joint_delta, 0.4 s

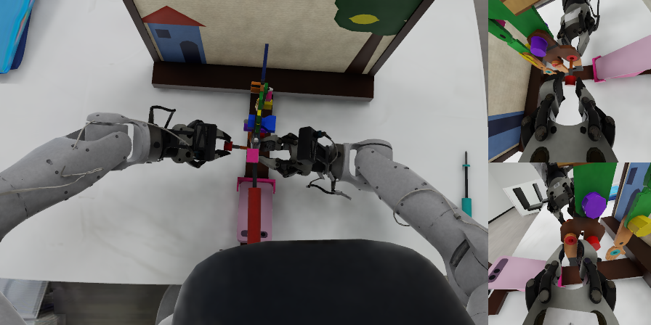R joints -47 -58 15 -59 -63 -44 -40, 379 -1 128, 12 99 -2, 98 -12 -15, 23. L joints 25 -43 7 -83 68 -26 24, 387 75 144, 9 -87 -49, -96 5 -28, 19. Camera 193 31 1072, 17 0 -99, 1 -100 0

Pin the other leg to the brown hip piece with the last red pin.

R498505499487512502518477 L503498498489491508483481
